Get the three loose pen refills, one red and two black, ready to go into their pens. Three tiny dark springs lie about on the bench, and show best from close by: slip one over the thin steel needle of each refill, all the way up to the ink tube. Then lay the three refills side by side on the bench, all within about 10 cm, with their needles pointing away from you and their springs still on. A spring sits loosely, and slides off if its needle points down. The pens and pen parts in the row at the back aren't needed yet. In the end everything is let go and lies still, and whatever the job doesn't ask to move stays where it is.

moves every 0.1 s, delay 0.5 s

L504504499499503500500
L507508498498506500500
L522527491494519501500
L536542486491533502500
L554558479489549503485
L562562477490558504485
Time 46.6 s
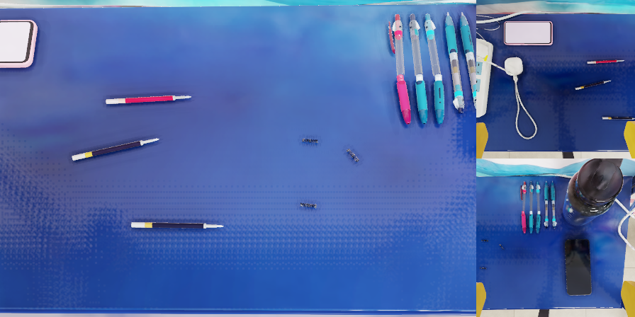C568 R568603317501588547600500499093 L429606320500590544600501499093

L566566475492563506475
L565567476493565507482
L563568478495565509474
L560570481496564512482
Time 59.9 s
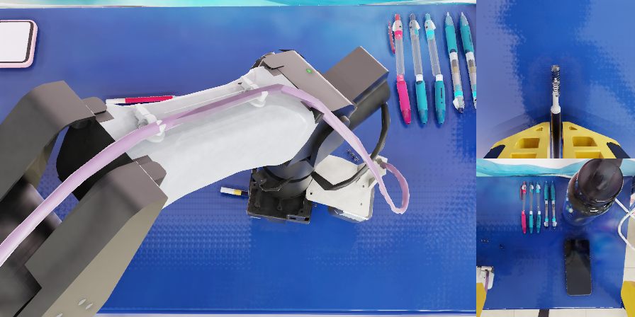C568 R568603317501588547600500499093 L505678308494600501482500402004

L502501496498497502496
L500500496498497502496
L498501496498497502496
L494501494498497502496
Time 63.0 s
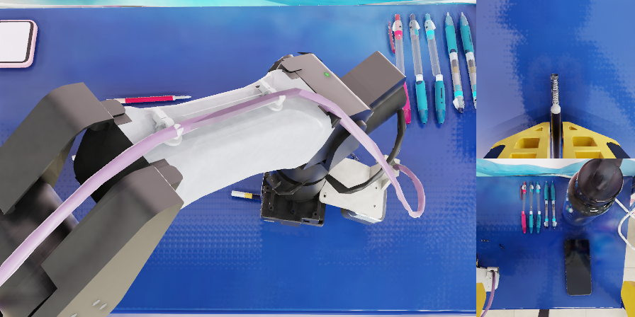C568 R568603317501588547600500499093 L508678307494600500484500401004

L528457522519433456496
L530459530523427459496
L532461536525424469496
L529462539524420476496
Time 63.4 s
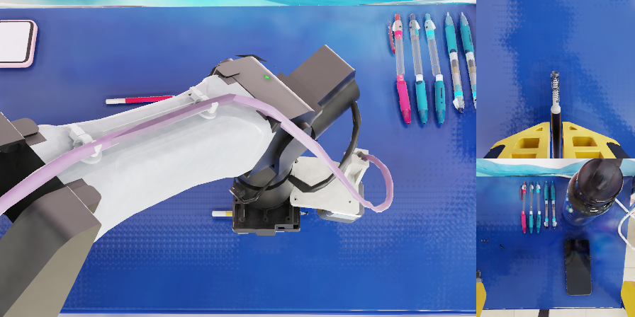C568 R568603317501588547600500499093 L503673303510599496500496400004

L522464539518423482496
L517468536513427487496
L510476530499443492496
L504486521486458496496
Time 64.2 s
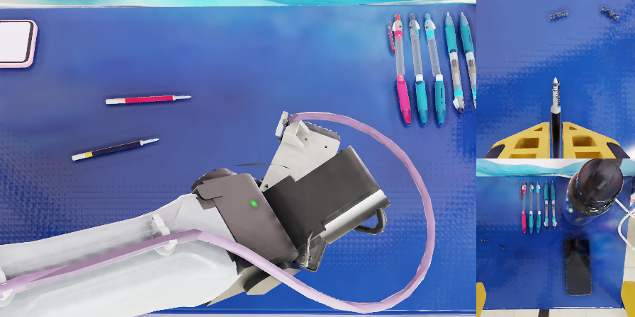C568 R568603317501588547600500499093 L507666304508589545595507470004

L513515496480500494496
L515513501489501493496
L516509505496501493496
L515509509499501493496
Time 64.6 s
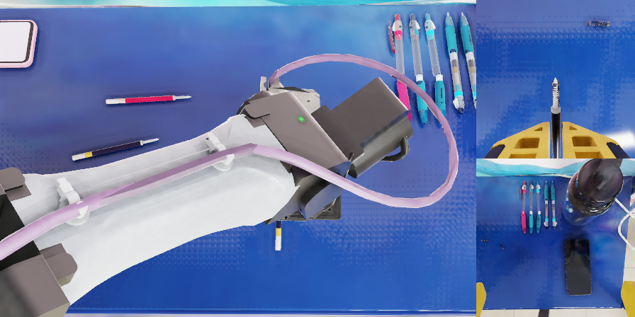C568 R568603317501588547600500499093 L505668307495597523600506497004

L514507511501501493496
L515505513502501493496
L516502515503501493496
L516501516504501493496
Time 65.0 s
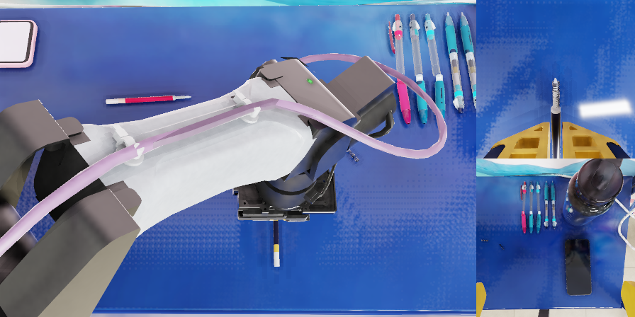C568 R568603317501588547600500499093 L504674304493600502600507500004

L516500516504501493496
L516499516504500493496
L515499515503500493496
L515499515503500493496
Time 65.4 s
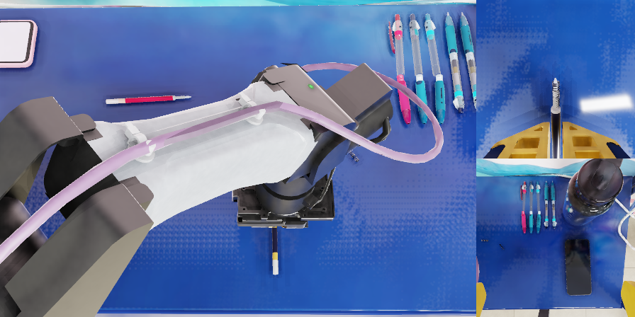C568 R568603317501588547600500499093 L504677303493600498600507499004

L514498514503501493496
L513497511503501494496
L511495509503501496496
L508496505502500497496
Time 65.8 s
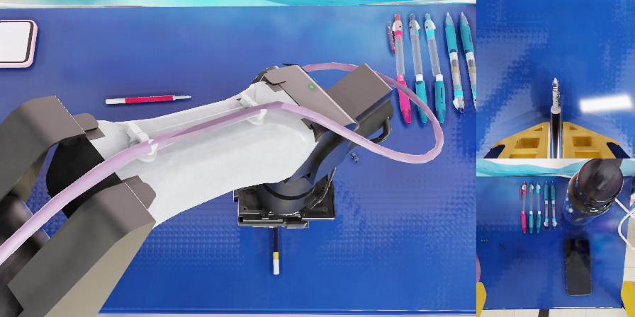C568 R568603317501588547600500499093 L504677303494600498600506499004

L504498502
hold
hold
hold
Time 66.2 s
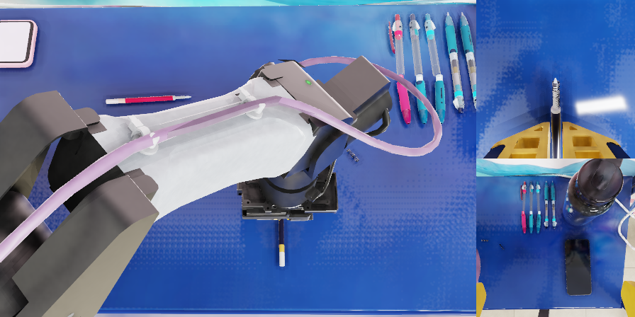C568 R568603317501588547600500499093 L506678306498600500600502499004

hold
hold
hold
hold
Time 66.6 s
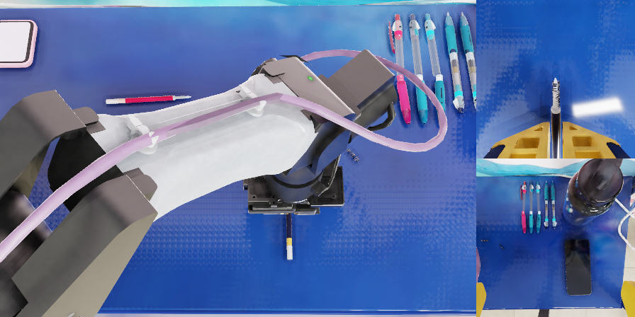C568 R568603317501588547600500499093 L508677307500600502600500498004

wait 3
L498502499499500501496
L498504499498500501496
L498505499
L498505499497500501496
L499503500498500500514
L499502500498500500510
L499500501499500500507
L498499501
L498496502
L498493501
L498488501
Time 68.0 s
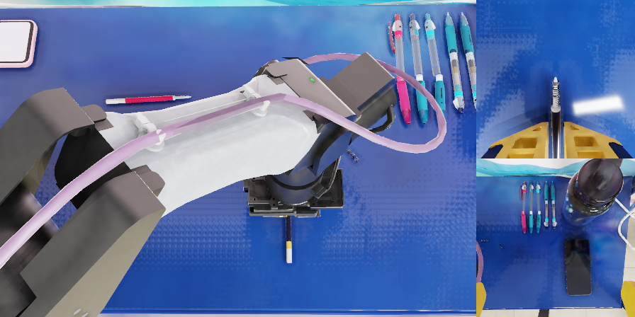C568 R568603317501588547600500499093 L508678306500600500600500498010

L497483500
L489475507499510501500
L480469514499518501500
L464473528499536501500
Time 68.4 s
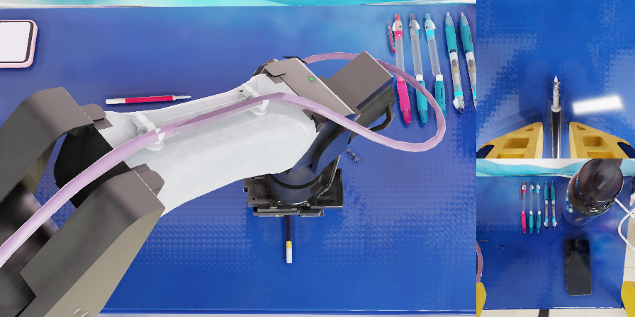C568 R568603317501588547600500499093 L508678306500600500600500499014

L452477537500550500500
L444481542500563500506
L444483544500571499506
L446483545501577498509
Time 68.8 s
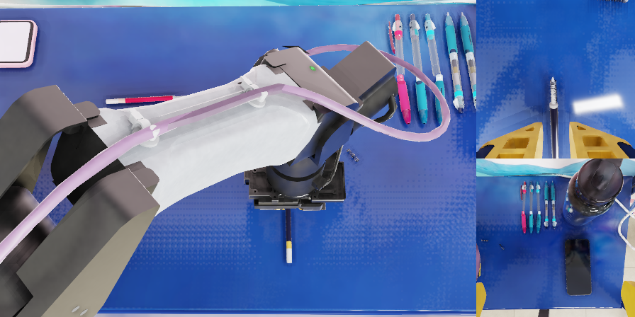C568 R568603317501588547600500499093 L508675308500600499600500495014

L447486546501580499506
L449493541500576500507
L451501537498572502500
L465507522497557502500
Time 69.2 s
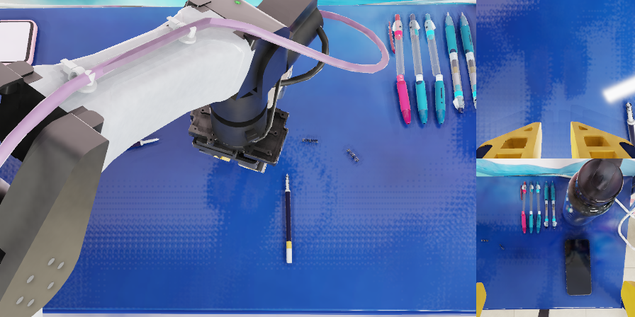C568 R568603317501588547600500499093 L492673321498600497590500457017

L479506509496542502500
L492502499497527501500
L499499497498516501500
L500499495498509501500
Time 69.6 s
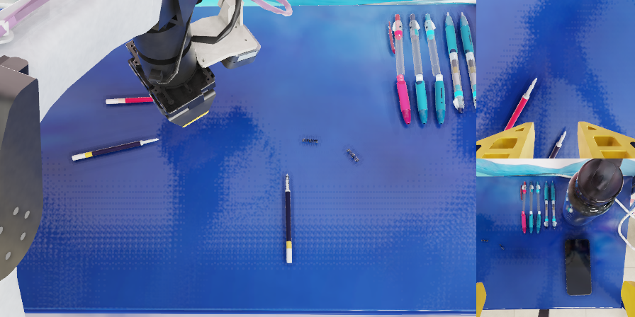C568 R568603317501588547600500499093 L475669338500600502547502412027

L501499495498506501500
L500499495498504501500
L500499495497503501500
L499499496498502501500
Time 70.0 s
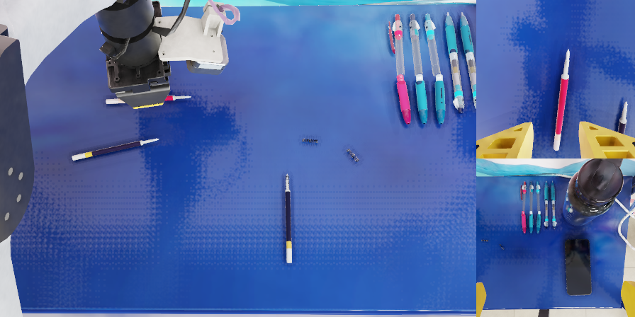C568 R568603317501588547600500499093 L467671343499600501513501401028

L500499497
L500500498
hold
hold
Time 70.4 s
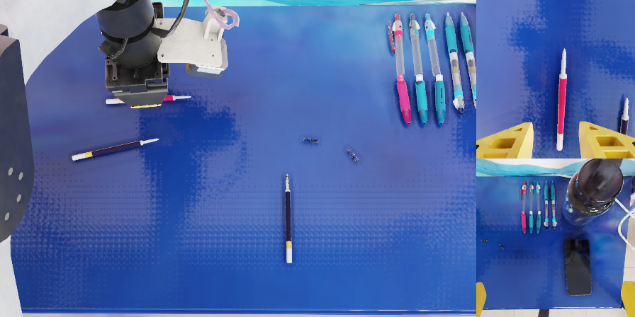C568 R568603317501588547600500499093 L467671343499600501507501400028

hold
hold
L502504500500500500505
L504507499500501500505
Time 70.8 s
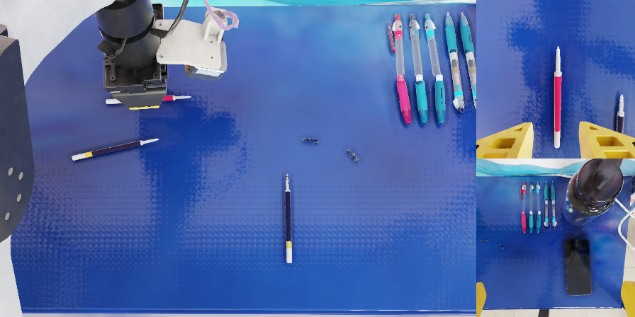C568 R568603317501588547600500499093 L467671342499600499505499400028

L507511499
L509515499
L508517500
L506519501
L503517501
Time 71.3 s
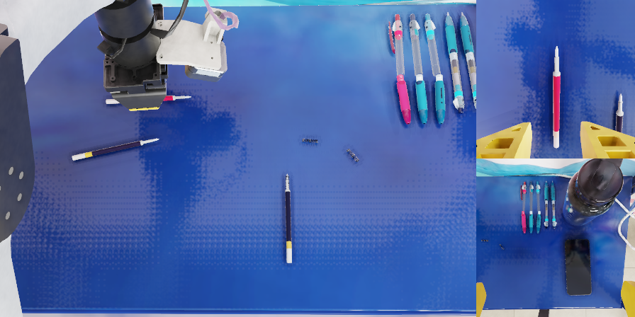C568 R568603317501588547600500499093 L467671342498600499505499400031

L502515502
L502512502502499499488
L502510502502499499488
L501509500501499499493
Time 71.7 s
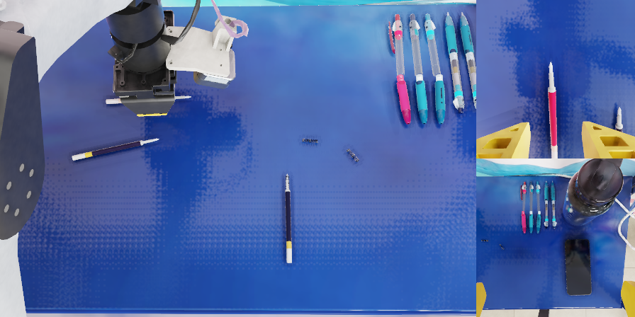C568 R568603317501588547600500499093 L469674342498600498503498400032

L501508500
L501508500
L501507500
L501507500
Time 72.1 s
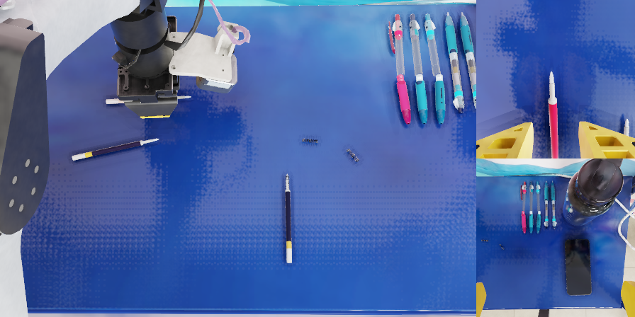C568 R568603317501588547600500499093 L469676342498600498502498400024

L501506500
L501504500
L502502501
L501500500
hold
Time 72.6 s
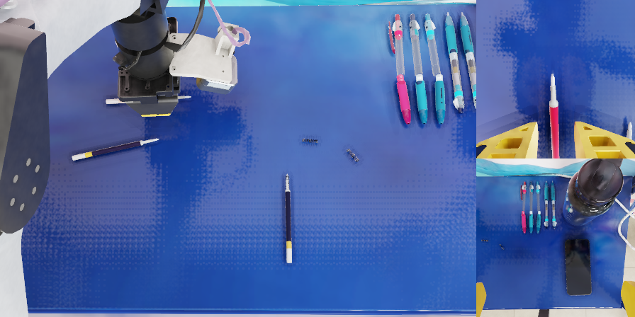C568 R568603317501588547600500499093 L469677342498600498502498400021

hold
hold
L501500499500499500478
L501500499500499500478
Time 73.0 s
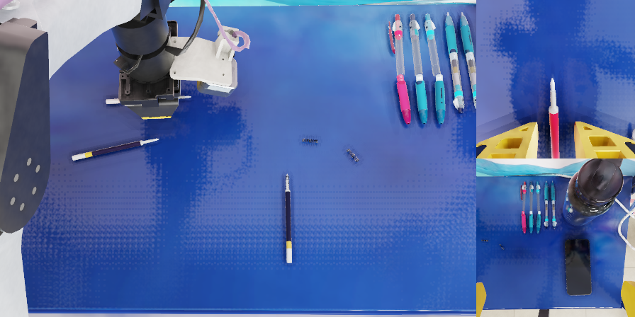C568 R568603317501588547600500499093 L469678342498600499502499400021

L500500498500500500494
hold
L500495498
L500489498
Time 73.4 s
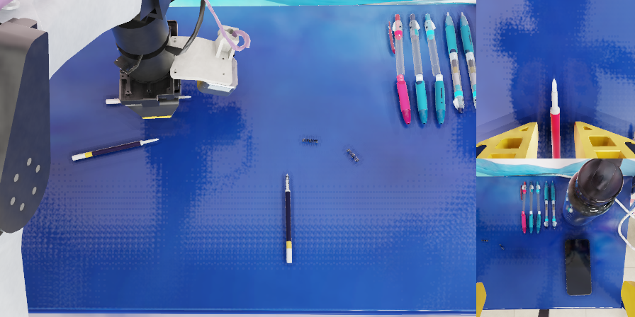C568 R568603317501588547600500499093 L469678342499600499503499400013

L502479498
L504469497
L517470491500502501496
L530471488501504501496
L549476479502507502496
L560476475503508502496
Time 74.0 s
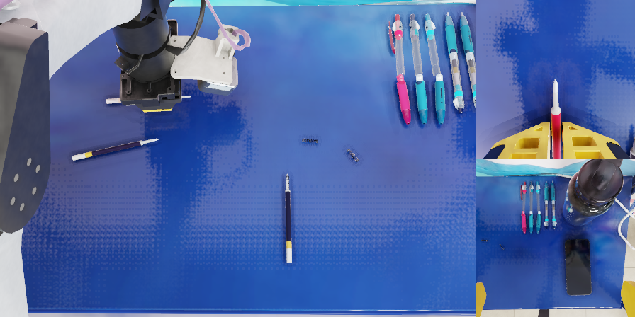C568 R568603317501588547600500499093 L469678342499600499504499400004

L560480477504507502496
L553484480504505503496
L531496490503501503496
L514507496502498504496
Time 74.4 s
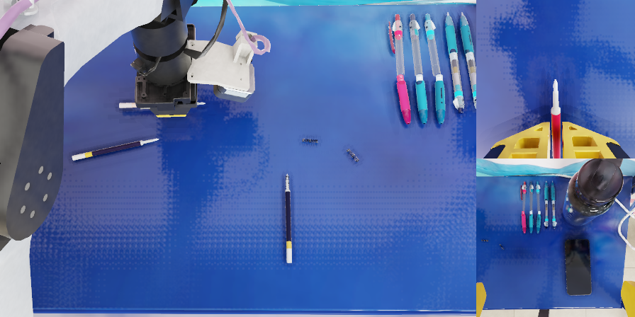C568 R568603317501588547600500499093 L476676338497600496499496400004

L500511502501497505496
L496509507502497504496
L495504509503498503496
L496501510504499502496
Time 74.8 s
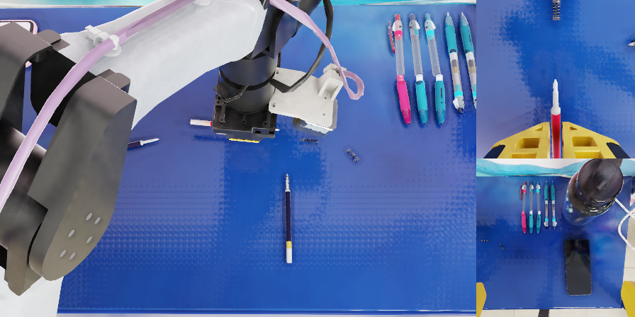C568 R568603317501588547600500499093 L499673329498600498487498401004

L495501509504499502496
L495500509503499502496
L495500508503499502496
L495499509503499502496
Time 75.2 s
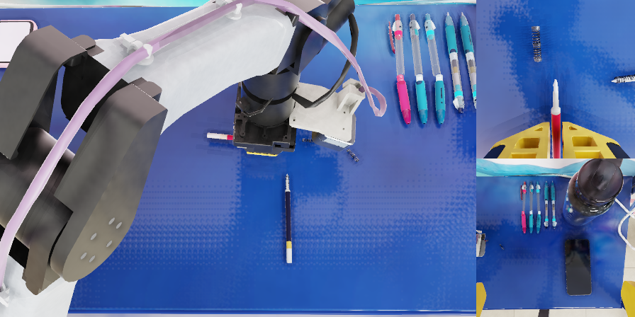C568 R568603317501588547600500499093 L502676326496600496488496401004

L496499508503500502496
L498499506
L499499505
L500499504
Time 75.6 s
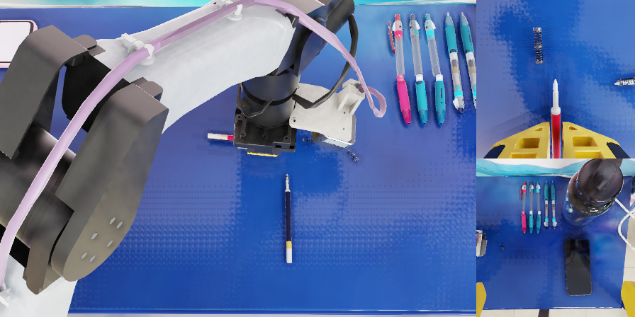C568 R568603317501588547600500499093 L502677326496600497489496401004

L501499503
L501498503
L501498503
L501498502
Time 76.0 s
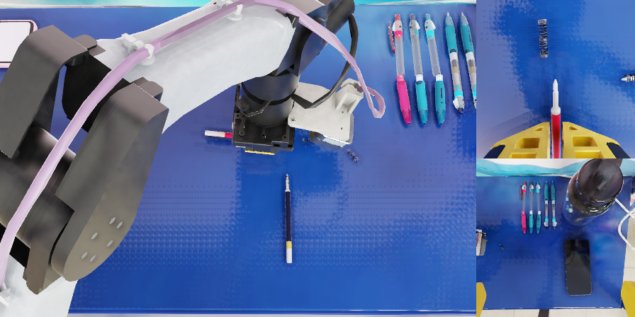C568 R568603317501588547600500499093 L501677327494600498488498401004

hold
hold
hold
L502501501
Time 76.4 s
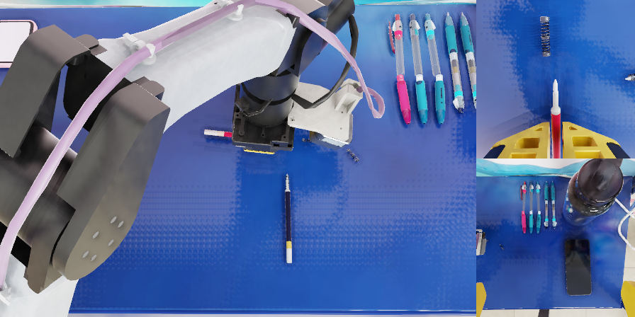C568 R568603317501588547600500499093 L501677328493600499488498401004

L503503501
L504504501
L504505500
L505503499
L506502499
L507501498
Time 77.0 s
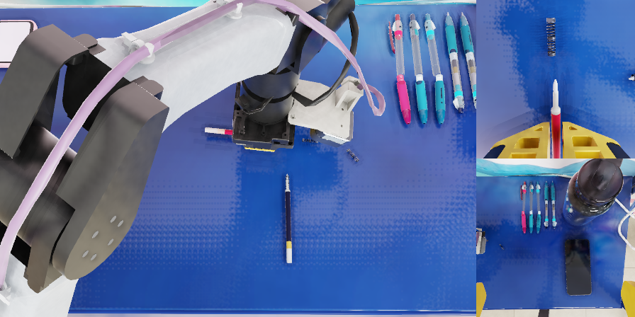C568 R568603317501588547600500499093 L501677328494600500489499401004

L507501497
L505501497
L504501496
L503501496
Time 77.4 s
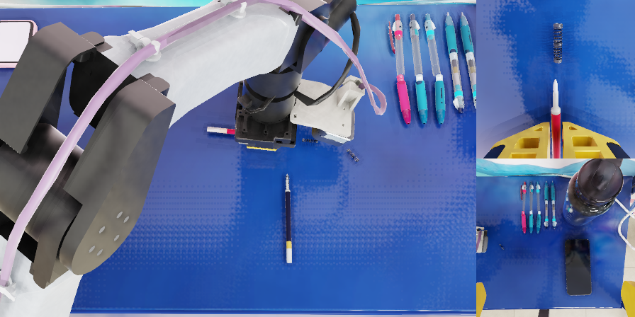C568 R568603317501588547600500499093 L502678329494600499489499401004

L503501495
L503501495
L503501495
L502501496
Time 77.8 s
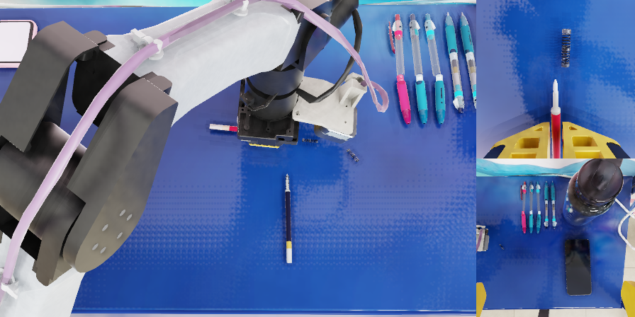C568 R568603317501588547600500499093 L502678330494600500489499401004

L501501497
hold
hold
hold
L500501498500502500496
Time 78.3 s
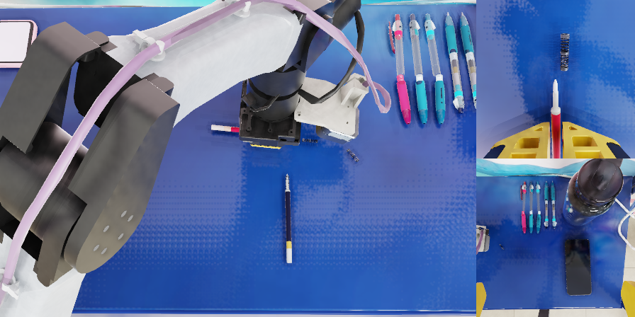C568 R568603317501588547600500499093 L503678329494600500489499401004

L502501498500504500496
L502501498500504500496
L501501498500504500496
L500501499500503500496
L499501500500503500496
hold
L501501499
L502501499
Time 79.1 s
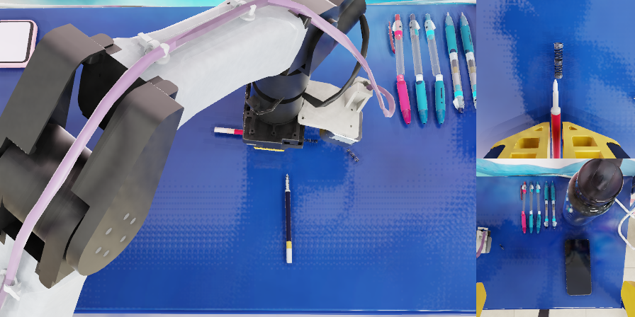C568 R568603317501588547600500499093 L504678329494600500488499401004

L502501499
hold
hold
hold
hold
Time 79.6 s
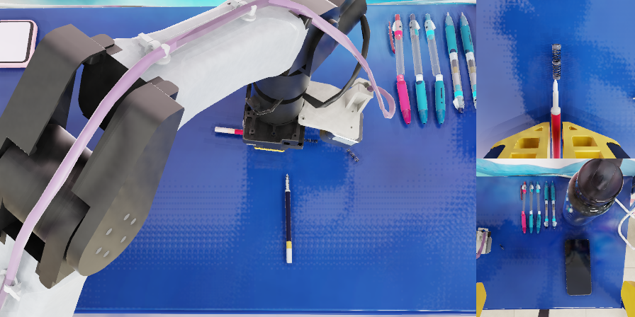C568 R568603317501588547600500499093 L504678329494600500487499401004

L502501500500499500496
L504500499500498500496
L506500499
L508500500
